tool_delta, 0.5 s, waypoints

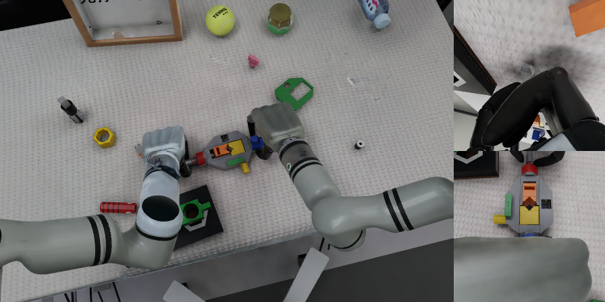R 66 756 276, -47 87 -14, -29 0 96, 27, tips -16 96 110, -32 120 134, -29 87 77, -41 86 60, -60 81 54. L -78 760 231, 54 83 -12, -16 24 96, 19, tips 15 96 108, 41 112 136, 36 84 80, 49 85 63, 64 81 53. Camera 770, 0 95 32, 100 0 0

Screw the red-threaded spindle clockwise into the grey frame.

R499500500499500501473t500500500i500500500 L495503500517496497481t499501498i499497499l500500500
